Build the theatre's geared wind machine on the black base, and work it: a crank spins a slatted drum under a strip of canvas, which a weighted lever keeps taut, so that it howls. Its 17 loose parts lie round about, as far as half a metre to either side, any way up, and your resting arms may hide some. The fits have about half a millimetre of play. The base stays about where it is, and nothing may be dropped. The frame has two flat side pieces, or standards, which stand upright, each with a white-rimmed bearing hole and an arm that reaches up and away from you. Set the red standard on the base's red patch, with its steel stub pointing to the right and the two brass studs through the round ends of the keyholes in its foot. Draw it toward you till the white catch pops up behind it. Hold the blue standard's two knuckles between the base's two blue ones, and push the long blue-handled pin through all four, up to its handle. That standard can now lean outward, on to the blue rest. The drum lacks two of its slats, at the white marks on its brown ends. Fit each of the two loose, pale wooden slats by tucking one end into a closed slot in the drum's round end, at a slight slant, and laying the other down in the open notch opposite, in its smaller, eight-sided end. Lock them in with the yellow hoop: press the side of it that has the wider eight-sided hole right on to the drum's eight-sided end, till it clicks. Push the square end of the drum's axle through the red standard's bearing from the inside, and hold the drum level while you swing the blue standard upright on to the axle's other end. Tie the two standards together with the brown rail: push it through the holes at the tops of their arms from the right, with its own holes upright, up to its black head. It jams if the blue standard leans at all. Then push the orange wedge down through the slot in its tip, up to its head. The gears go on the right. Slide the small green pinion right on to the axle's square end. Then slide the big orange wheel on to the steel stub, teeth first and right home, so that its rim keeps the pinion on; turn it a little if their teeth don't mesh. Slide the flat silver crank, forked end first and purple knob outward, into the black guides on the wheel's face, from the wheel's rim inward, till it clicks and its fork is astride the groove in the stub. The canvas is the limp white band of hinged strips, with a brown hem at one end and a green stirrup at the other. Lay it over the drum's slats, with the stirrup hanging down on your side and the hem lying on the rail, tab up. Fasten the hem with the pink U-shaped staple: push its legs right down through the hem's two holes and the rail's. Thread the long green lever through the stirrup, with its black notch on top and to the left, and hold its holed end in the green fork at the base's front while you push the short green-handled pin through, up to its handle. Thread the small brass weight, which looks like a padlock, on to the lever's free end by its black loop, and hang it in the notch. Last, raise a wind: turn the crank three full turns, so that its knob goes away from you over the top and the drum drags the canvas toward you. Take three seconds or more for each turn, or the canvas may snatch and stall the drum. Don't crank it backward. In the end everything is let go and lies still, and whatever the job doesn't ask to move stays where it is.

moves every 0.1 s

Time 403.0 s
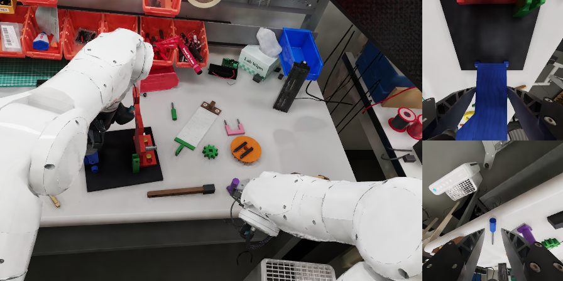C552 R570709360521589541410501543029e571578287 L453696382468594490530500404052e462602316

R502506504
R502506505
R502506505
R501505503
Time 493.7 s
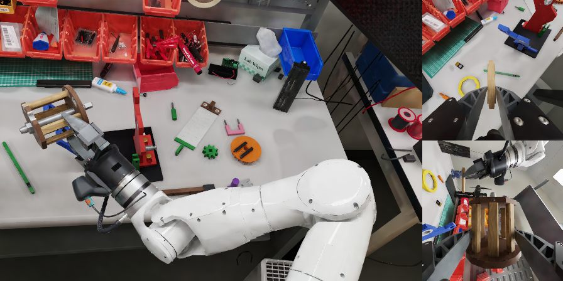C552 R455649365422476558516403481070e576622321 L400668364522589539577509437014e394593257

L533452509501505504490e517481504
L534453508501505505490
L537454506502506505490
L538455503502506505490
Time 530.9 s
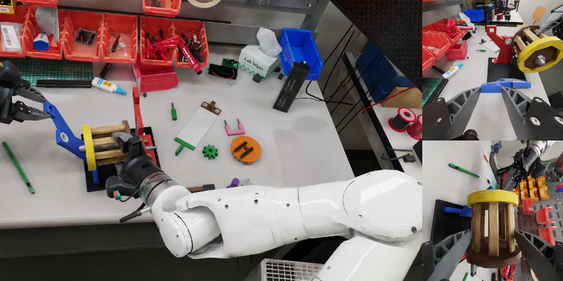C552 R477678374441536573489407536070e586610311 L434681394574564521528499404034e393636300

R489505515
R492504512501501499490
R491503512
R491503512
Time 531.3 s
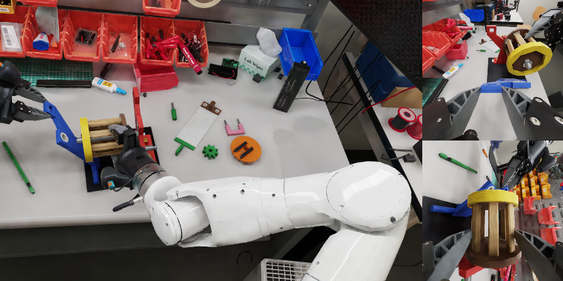C552 R474680380443536574489407536070e582612314 L434681394574564521528499404034e393636300

R493502510
R494501508
R495500505
R496500504
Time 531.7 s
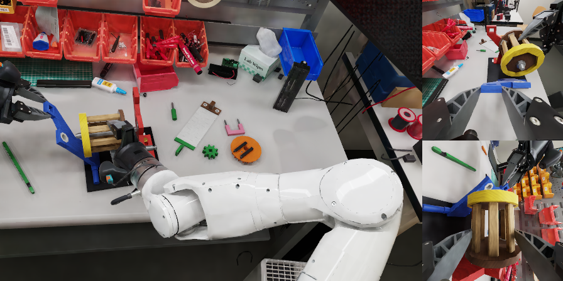C552 R473681383443536574489407536070e580612316 L434681394574564521528499404034e393636300

R496501504
R495501506
R495502506
R496501504
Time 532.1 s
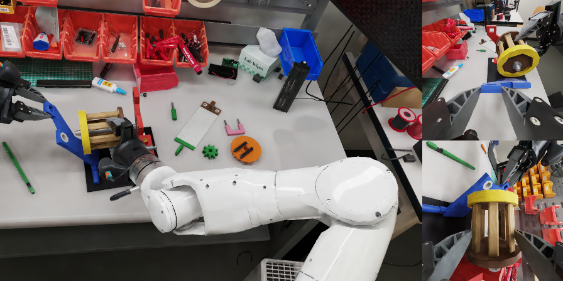C552 R472681385443536574489407536070e579613316 L434681394574564521528499404034e393636300

R497500501
R498499499
R498499499
R498499499
R498499499
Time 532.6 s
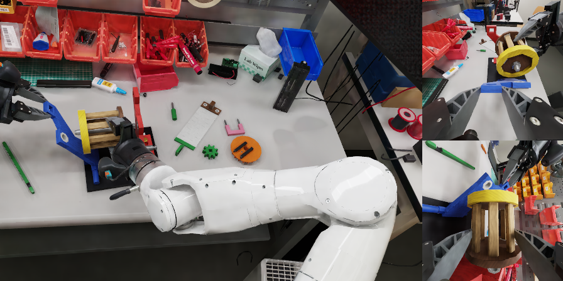C552 R472681385442535574489407536070e579613317 L434681394574564521528499404034e393636300

hold
hold
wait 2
R501500500499502500490
R502499500498503500490
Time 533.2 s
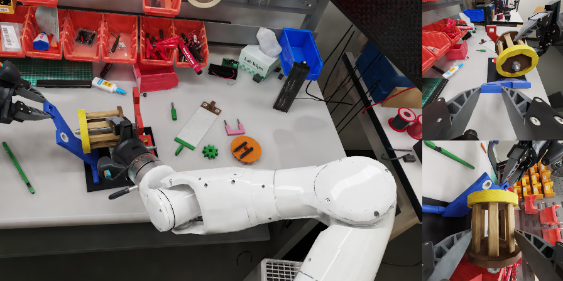C552 R472681386443536574489408537070e578613317 L434681394574564521528499404034e393636300

hold
hold
hold
hold
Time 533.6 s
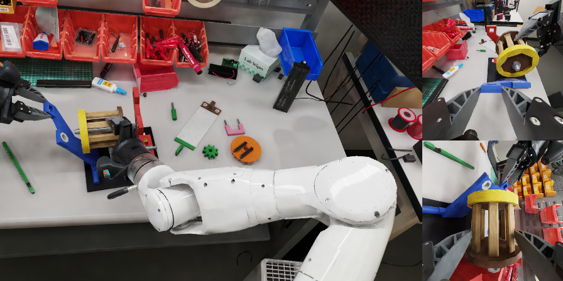C552 R472681385444536574490408537070e578613317 L434681394574564521528499404034e393636300

R502499501
R504499501
R504499501
R504500501
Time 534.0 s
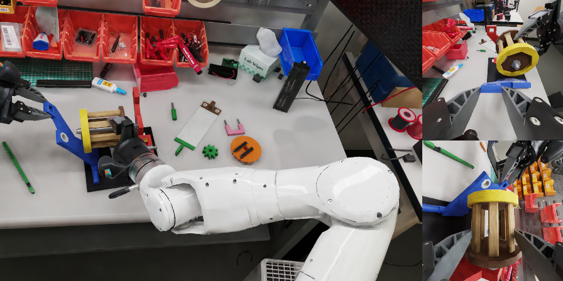C552 R473681386444537574490408537070e579612316 L434681394574564521528499404034e393636300

R503500501
R503501501
R503501501
R503500501
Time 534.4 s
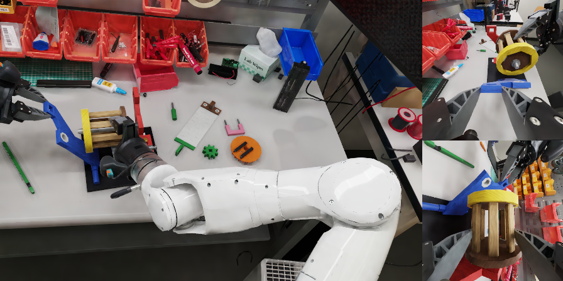C552 R473681386444537574490408538070e580612316 L434681394574564521528499404034e393636300

R504500502
R505500502
R506501502
R506500502
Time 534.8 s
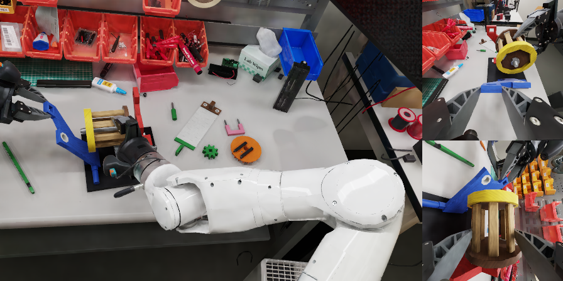C552 R475681386444537574490408537070e581612315 L434681394574564521528499404034e393636300

R506500502
R506500502
R506500502
R506500502
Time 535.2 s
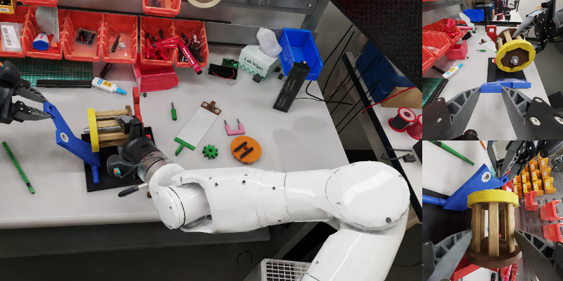C552 R477681387444537574490408537070e582612314 L434681394574564521528499404034e393636300

R506500503
R506500502
R506500502
R506501502
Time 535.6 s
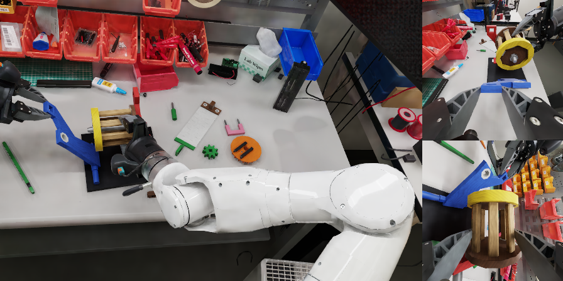C552 R479681388444537574490408537070e583611313 L434681394574564521528499404034e393636300

R504501502
R504500501
R503501501
R502500501
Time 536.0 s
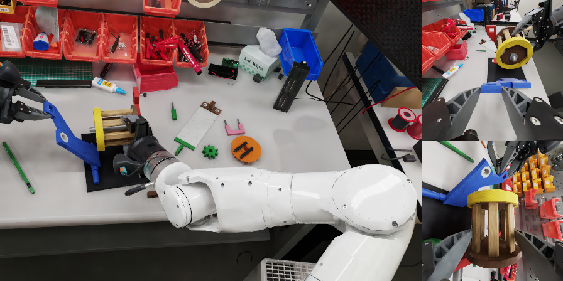C552 R480681388444537574490408537070e584611313 L434681394574564521528499404034e393635300

hold
hold
L503498501499500503490
L506496502498500505490
L511493503498501509490
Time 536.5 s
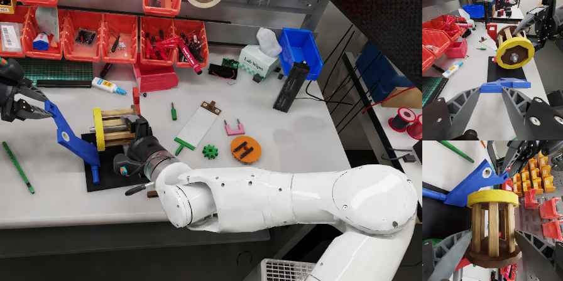C552 R480681388444537574490408537070e584611313 L435680394570569520529499404034e394634301

L514492504497501511490
L516492504497501511490
L516493504497501511490
L516493504497501511490e516478512
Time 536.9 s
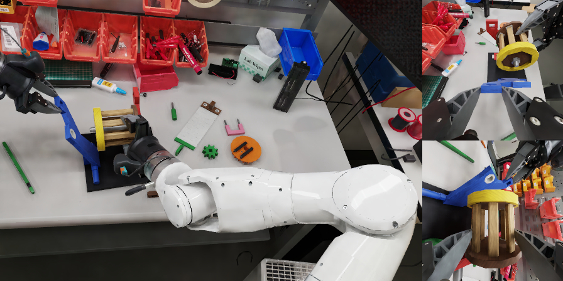C552 R480681388444537574490408537070e584611313 L440677396558580516529499404034e398628305

L516494504497501510490e518478512
L510497503498501507490
L508498502498501506490
L508498502498500506490
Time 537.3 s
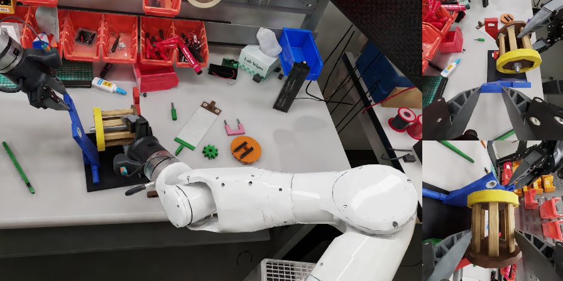C552 R480681388444537574490408537070e584611313 L444676397550586514528499404034e404622309

L509498502498500506490
L507499502499500505490
L507499502499501505490
L508499502498501505490e515485506
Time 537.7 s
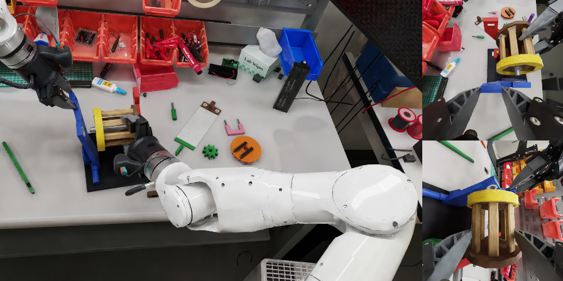C552 R480681388444537574490408537070e584611313 L447675398544589512528499404034e408619311

L507499502498500505490e515485505
L503500500499500503490
hold
hold
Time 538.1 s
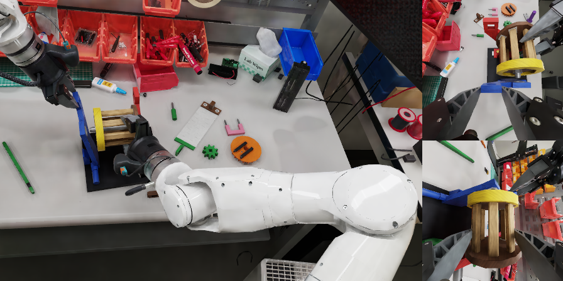C552 R480681388444537574490408537070e584611313 L449675398541591511528499404034e411616312

hold
L502500500500500501490
L503500501499500502490
L505500501499501503490
L505500501499501504490
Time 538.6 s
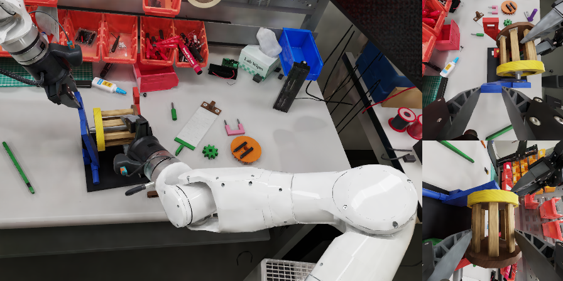C552 R480681388444537574490408537070e584611313 L450674399538592510528499404034e413615313

L505500501499500504490
L506500502499500504490e515490504
L506500502498500504490e517489505
L505500501498500505490
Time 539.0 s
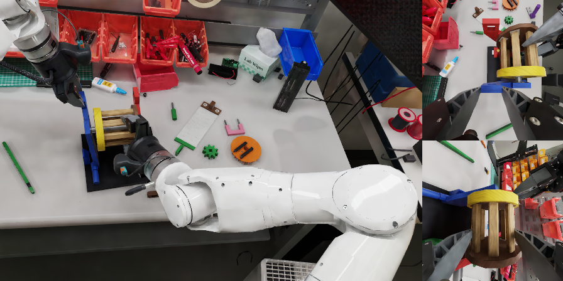C552 R480681388444537574490408537070e584611313 L452674399533594508529499404034e419612315

L504500501499501504490
L505500501499501504490
L505500501499500504490
L506500501499500504490
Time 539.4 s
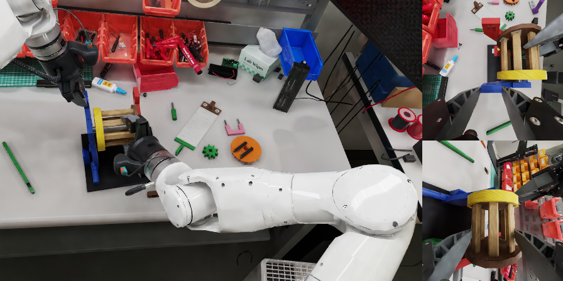C552 R480681388444537574489408537070e584611313 L453674400527596507529499404034e423611317

L506500501499501503490e517495504
L507500501499501503490e517495504
L500500500500500500490
L500500500500500500490
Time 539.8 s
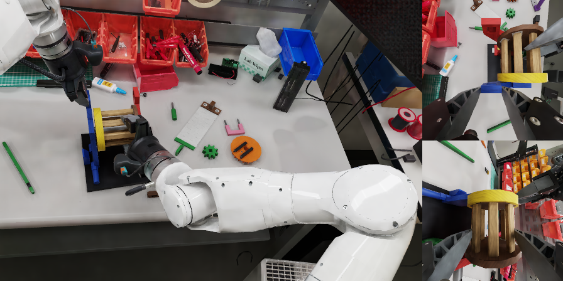C552 R480681388444537574489408537070e584611313 L454674400525597507529499404034e426610317

hold
hold
hold
hold
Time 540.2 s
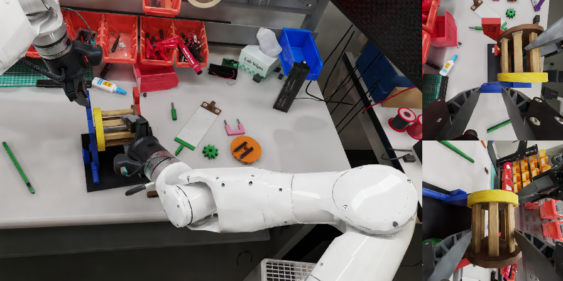C552 R480681388444537574489408537070e584611313 L454674400525597507529499404034e426610317

R500500500500499500514
R500500500500499499513
R500500500500500499512
R500503498
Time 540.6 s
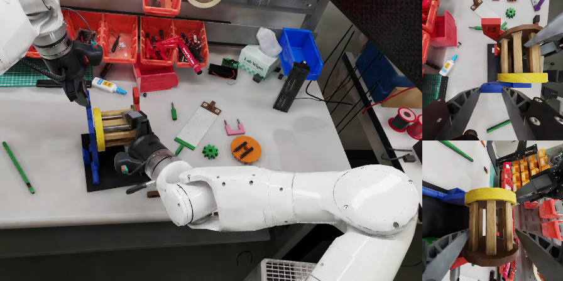C552 R480680389444536575489408537082e584611312 L454674400525597506529499404034e427610317

R498503498
R499503498
R499502498
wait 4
R503499496
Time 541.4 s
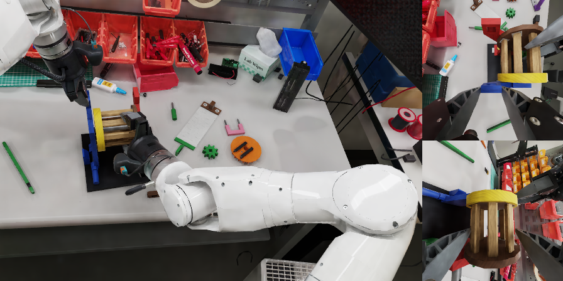C552 R480681388444537574489408537082e585611312 L454674400525597506529499404034e427610317

R506497493 L501500500
R510493490 L501500501500500501490
R513490488 L502500501
R520491483499500500500
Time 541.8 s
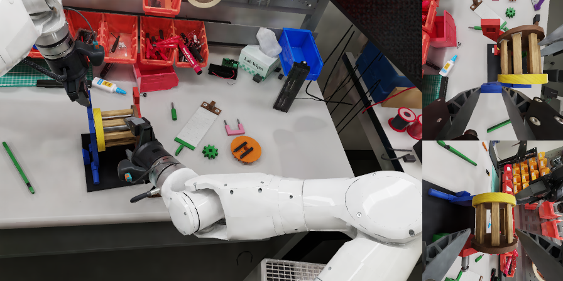C552 R484679382444538573488408538082e589609308 L454674400524597506528499404034e428610318

R525492481497500500500 L501500501499500501490
R530494482494501500496 Le510496501
R533495484493501500500 L501500500e508494500
R523495492496501500500 L499500500500499502490
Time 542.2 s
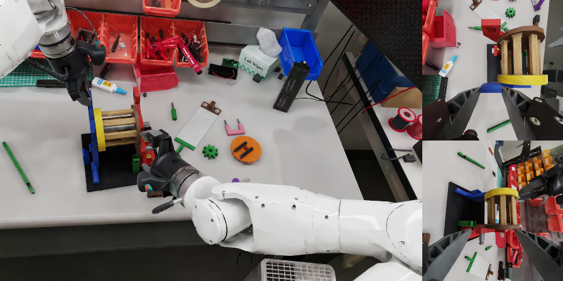C552 R494679375444545570487412546079e599608297 L455674401523597506529499404034e430609318

R524498494493501500492
R529504490488500499492
R526499496492501500500
R526500500491501500490
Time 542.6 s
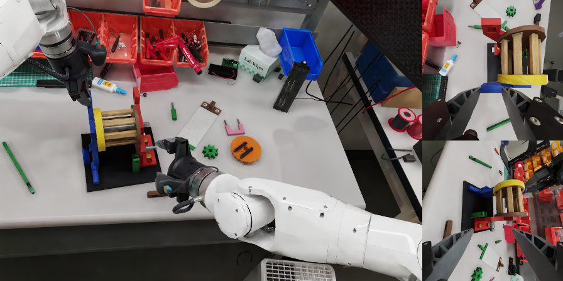C552 R504682370444556561485421559070e606608287 L455674401522597506529499404034e430609318

R530507497485501498490
R533508502484502498485
R530509505484501498489
R529513507483501498486
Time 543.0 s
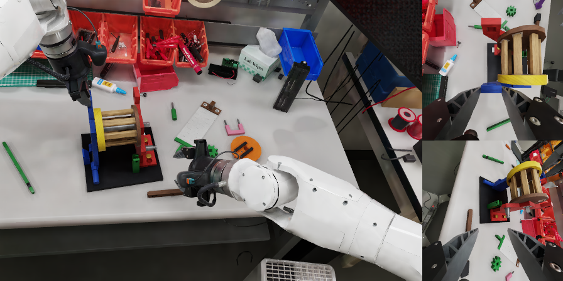C552 R515688368446572545482439577051e608608283 L455674401522597506529499404034e431608318

R528515509483501498490 Le505495499
R527518509482501498489 Le505495499
R526520508482501497494
R525519508482501497495
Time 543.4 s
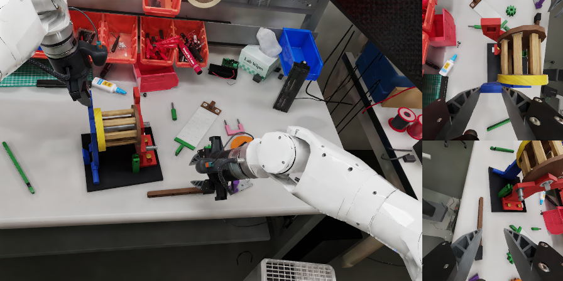C552 R526695370449582524481462590039e603606289 L455674401522597506529499404034e432607318

R524519508482501497500
R525519508483501497500
R523518506485500498500
R516513505490500498500
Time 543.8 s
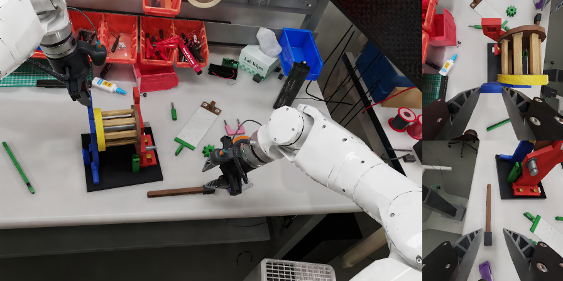C552 R535702371452587504480484597037e597607299 L455674401522597506529499404034e432607318

R513510504492500499500
R511508503493500499500
R512508504494501499500
R508506502495500499500 Le505495499
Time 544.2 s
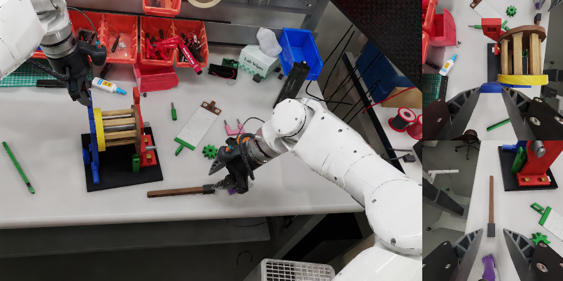C552 R540705372453588495479494598037e594609304 L455674401523597506529499404034e432607318

R504503502 Le505495499
R503502502499500500500
R505502502498500501500
R506503502497501500500
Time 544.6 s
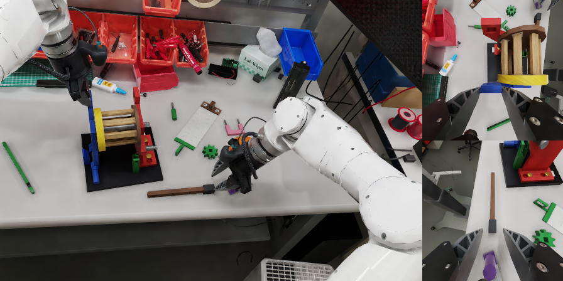C552 R542707372453588492479498598037e593611306 L455674401522597506529499404034e433606318

R506504502
R505503501498500500500
R504501501
R501500502
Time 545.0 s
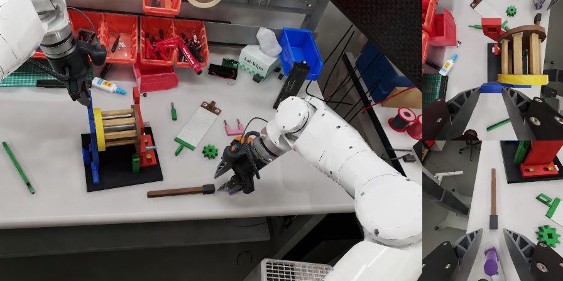C552 R544708372454588489479501598037e592612308 L455674401522597506529499404034e433606318

R499499502
R499499502
R499499502
R499498501
R500499501
hold
R499502500
R497505500
R497507499499501500500
R496508498
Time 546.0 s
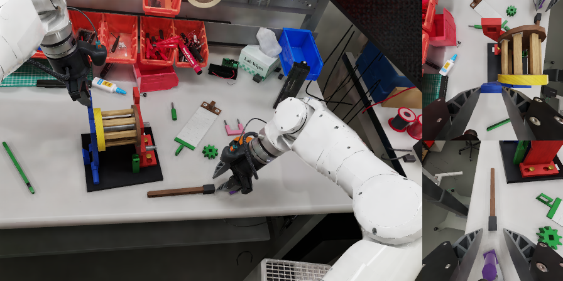C552 R543710372453588490480501598037e592613308 L455674401522597506529499404034e433606318

R496508499
R496508499
R496508498
R497505498
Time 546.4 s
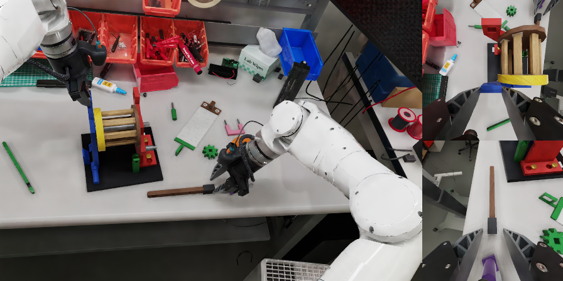C552 R541712372453588490480501598037e591614309 L455674401522597506529499404034e433606318

R497505499
R497507499
R497508498
R498506498
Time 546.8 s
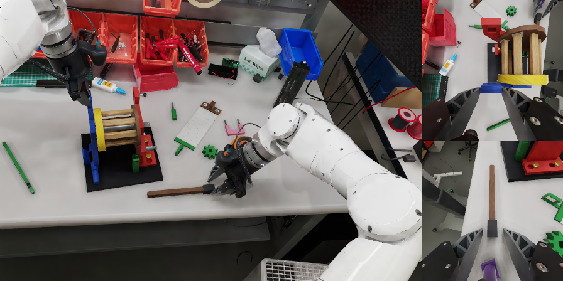C552 R540714372453588490480501598037e591614310 L455674401522597506529499404034e433606318

R498506499
R497507499
R498506499
R499503499
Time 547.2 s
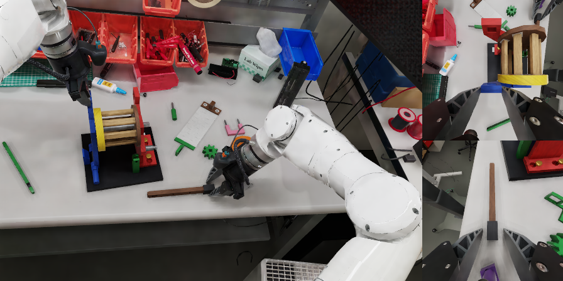C552 R539716371453588489480501598037e590615310 L455674401522597506529499404034e433606318

hold
hold
hold
R500501499500500500463
R500501499500500500463
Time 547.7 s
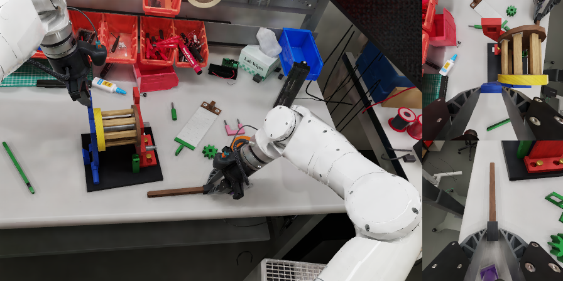C552 R539716371453588489480501598020e590615310 L455674401522597506529499404034e433606318

R500500500500500500478
R501500500500500500483
R501500500500500500483
R501500500500500500483
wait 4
R500495500
R500490500
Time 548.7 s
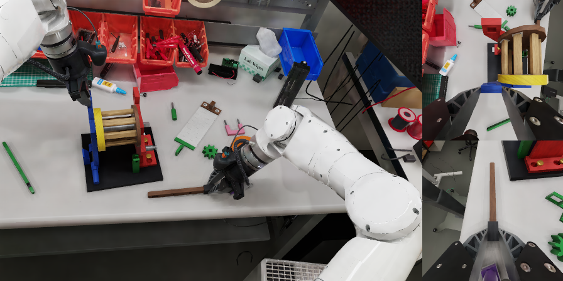C552 R539715371453588489480501598018e591614309 L455674401522597506529499404034e433606318

R499480502502500500490
R498473502504500501490
R497468505509500503490
R497466506512499504490
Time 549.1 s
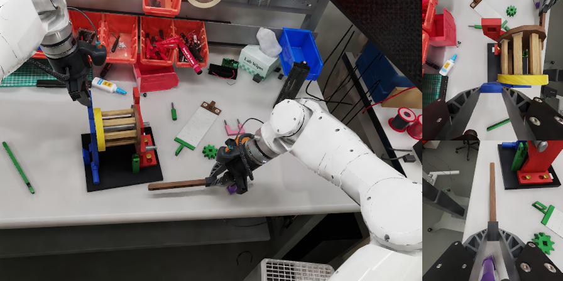C552 R539705372452588496480493598018e594610304 L455674401522597506529499404034e433606318

R497467508515499504490
R497469511518499505490
R497472512519499506490
R497475513519499506490
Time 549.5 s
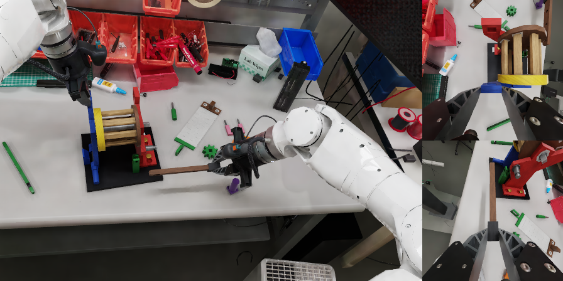C552 R538695377447583517479468592018e602608293 L455674401522597506529499404034e433606318

R496477513518499506490
R495478514519499506490
R496479516519499506490
R496480516519498506490
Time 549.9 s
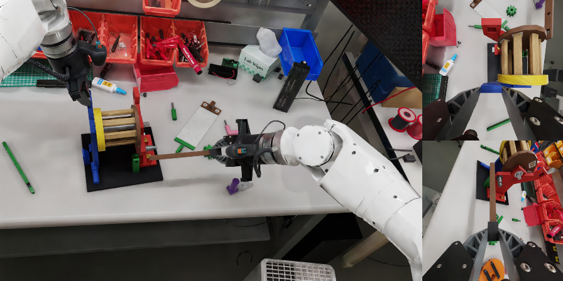C552 R537686384441571538481442579018e609612285 L455674401522597506529499404034e433606318

R496481518518499506490
R495483518518499506490
R495484519518499506490
R496487519518499506490
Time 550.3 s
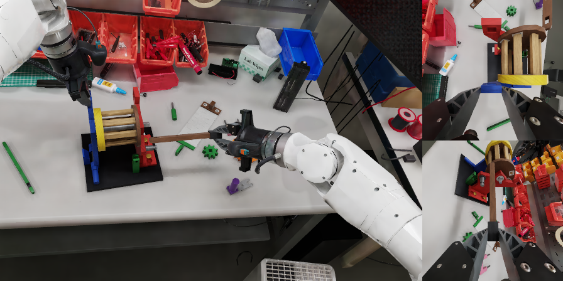C552 R536679393435554554485421560018e613617282 L455674401522597506529499404034e433606318

R496488521518499506490
R495490522517499506490
R496491524518499505490
R496492525518498504490
